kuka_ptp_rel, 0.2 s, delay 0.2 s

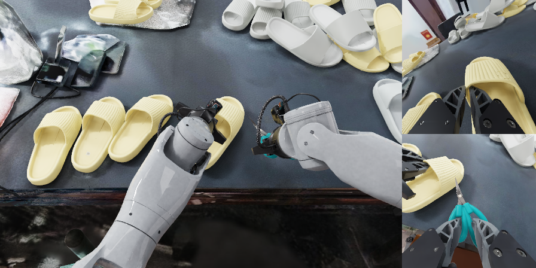R joints -48 -16 40 -115 119 43 -60, 455 -337 110, 51 -13 -85, -6 -99 12, 22. L joints 41 -109 -47 -42 9 35 -8, 628 -218 79, 71 -43 -55, -69 -60 -41, 4. Camera 87 -29 756, 57 -18 -80, -30 -95 0

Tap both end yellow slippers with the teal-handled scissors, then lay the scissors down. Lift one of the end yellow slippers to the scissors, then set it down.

R: PTP_REL {A1 0.03, A2 0.02, A3 -0.02, A4 0.00, A5 -0.06, A6 -0.03, A7 0.00}
R: GRIP(0.0)
L: PTP_REL {A1 -0.04, A2 -0.31, A3 -0.03, A4 1.33, A5 -0.05, A6 -1.04, A7 0.36}
L: GRIP(0.0)
